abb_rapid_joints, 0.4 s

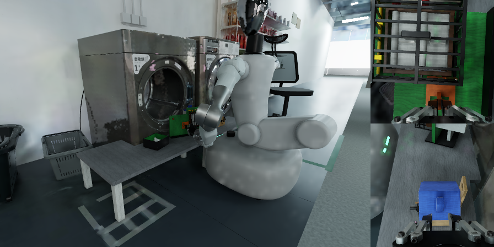R joints 55 14 -113 88 46 12 -65, 390 -323 379, -1 60 -80, 100 3 1, 29. L joints 82 -36 13 -104 48 20 -43, 390 173 324, 94 -34 0, -2 -6 -100, 7. Camera -569 1156 758, 67 -68 -29, -71 -70 1
T_ROB_R: MoveAbsJ [54.8,14.4,-113.0,88.2,45.5,11.7,-65.0], vmax, fine, tool0;
T_ROB_R: g_MoveTo 28.9;
T_ROB_L: MoveAbsJ [82.3,-36.5,13.3,-104.3,47.6,20.3,-43.0], vmax, fine, tool0;
T_ROB_L: g_MoveTo 7.1;

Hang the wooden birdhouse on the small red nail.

T_ROB_L: MoveAbsJ [81.8,-36.2,14.0,-104.1,49.7,22.4,-42.6], vmax, fine, tool0;
T_ROB_L: g_MoveTo 20.4;
